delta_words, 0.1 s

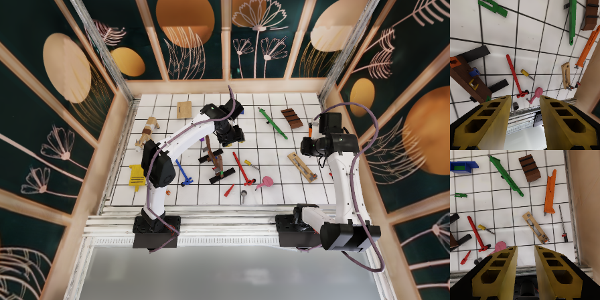R 321 712 424, 3 88 47, 100 1 -8, 22. L 36 770 491, 35 93 12, 92 -36 12, 38. Camera 951, -1 86 51, 100 1 0

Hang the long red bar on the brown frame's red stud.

R right 2 down 1 away 8 tipaway 1 close 1 L right 21 down 53 near 57 tipnear 19 ccw 9 tipleft 10 close 1
